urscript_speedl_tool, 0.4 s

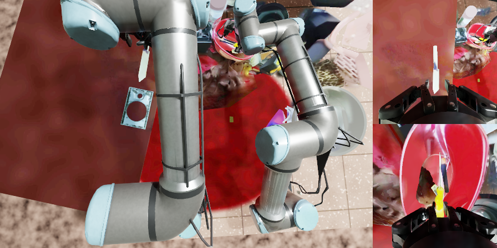R 315 807 462, 35 94 4, 45 -20 87, 27. L -153 505 298, -1 100 -1, 99 1 -16, 50. Camera 896, 1 100 6, 100 -1 0

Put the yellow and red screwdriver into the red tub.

speedl(in_tool([0.000, 0.000, 0.002, -0.01, -0.01, 0.01]), a=5) # right
rq_move(130) # right
speedl(in_tool([0.000, 0.000, 0.000, 0.00, 0.00, 0.00]), a=5) # left
rq_move(109) # left
